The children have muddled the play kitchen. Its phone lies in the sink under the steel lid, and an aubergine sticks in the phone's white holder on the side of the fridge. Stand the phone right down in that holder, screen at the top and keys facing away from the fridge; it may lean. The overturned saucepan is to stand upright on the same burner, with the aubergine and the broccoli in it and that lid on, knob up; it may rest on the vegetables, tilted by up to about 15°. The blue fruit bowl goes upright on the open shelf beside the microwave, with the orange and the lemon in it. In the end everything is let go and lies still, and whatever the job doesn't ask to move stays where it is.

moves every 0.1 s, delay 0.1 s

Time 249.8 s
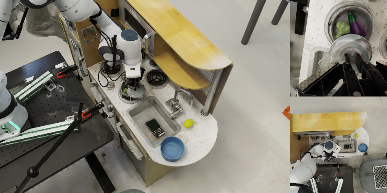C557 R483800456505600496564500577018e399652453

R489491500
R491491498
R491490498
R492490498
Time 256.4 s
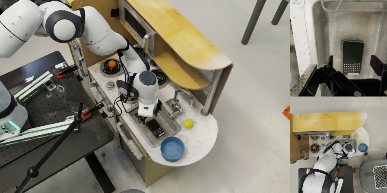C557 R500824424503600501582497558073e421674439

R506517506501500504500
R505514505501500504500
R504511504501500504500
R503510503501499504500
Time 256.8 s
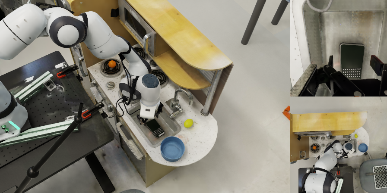C557 R502829425502600501582498557073e422680438

R502509503501499504500
R502509503501499504500
R501507503500499503500
R501504503500499503500
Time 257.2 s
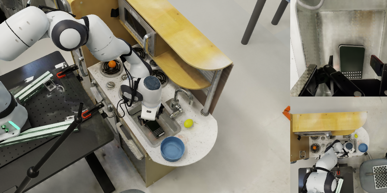C557 R503832425501600502583498556073e423683438

R500501503500498503500
R500499503500498503500
R499498502500498503500
R499498502500498503500
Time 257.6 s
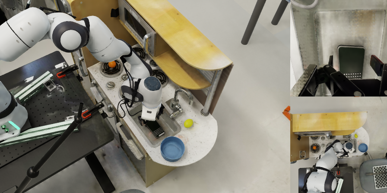C557 R503833425501600502583498556073e423684438

R499498500
R500498499
R500498498
R500498498
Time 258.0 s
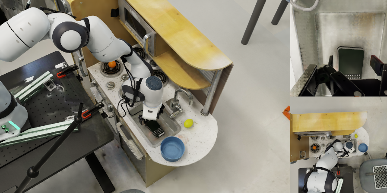C557 R503833426499600502582500557073e423684437

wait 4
R500502502
R501505503
R501505503
R502508504
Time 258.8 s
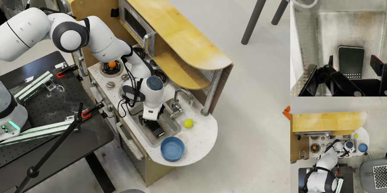C557 R503833426498600502582500557073e424685437

R503510504500499500500
R502509504
R502510503
R502511502
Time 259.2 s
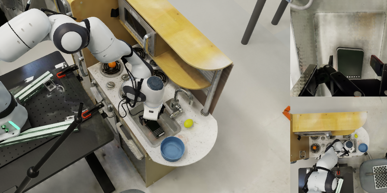C557 R503835426498600502582500557073e424686437

R502509501
R502509501
R501509501
R501509501
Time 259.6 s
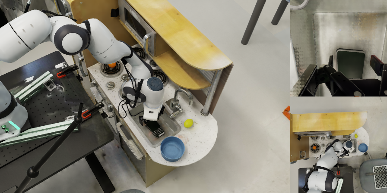C557 R503837427498600502582501558073e424688437

R500509501
R500509501
R499508501
R500507501
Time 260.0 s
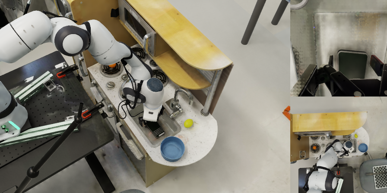C557 R502838426497600501581502558073e424689437

R501505502
R502504502
R503503503
R503503503
R503503502
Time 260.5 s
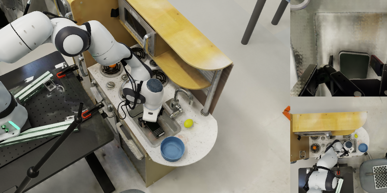C557 R502839426497600501581502558073e424690437

R502502501
R502502500
R502501499
hold
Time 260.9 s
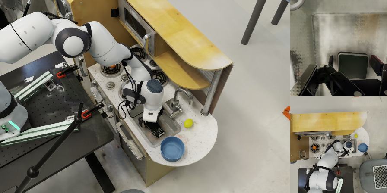C557 R502840427497600502582501557073e424690437

hold
hold
hold
R499499501500499500493
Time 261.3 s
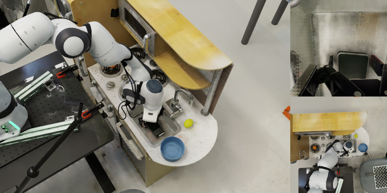C557 R502840426498600502582500557073e424690436

R499499501500499500493
R499499501500499500487
R500499500500499500492
R499499501500500500460
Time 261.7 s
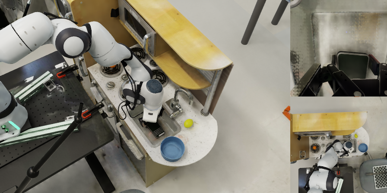C557 R502840426498600502582500558062e424690436

R499499501500500500460
R499499501500500500460
R499499500500500500460
R498490499
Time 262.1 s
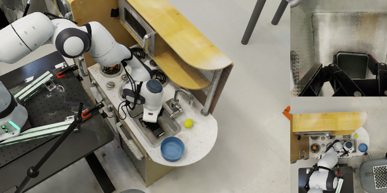C557 R503840427498600502582500558060e424690436

R497481499500500501490
R494463497501500503490
R491445495501500505490
R486427493502500507490
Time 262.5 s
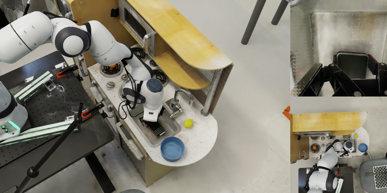C557 R504837427499600503581499558060e424688437

R480415493503499509490
R478433494502499509490
R473432495503500509490
R469432495503500510490
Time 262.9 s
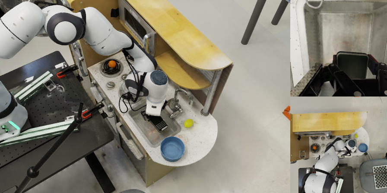C557 R505818426496600505581500559060e422674437

R463428500505500512490
R459424507508500513490
R453425518512501514490
R447428526515501514490
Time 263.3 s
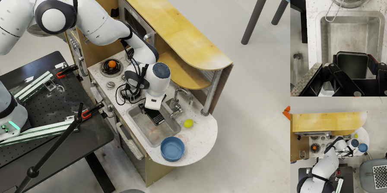C557 R500801428488599511581503559060e418660436

R455447519511501511490
R453449521512501512490
R450449525514501513490
R446444531517501514490
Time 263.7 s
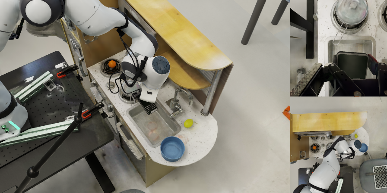C557 R490786436479595524581503558060e413647432

R445438536519501514490
R445434539520502514490
R446433539521503514490
R446433538521504515490
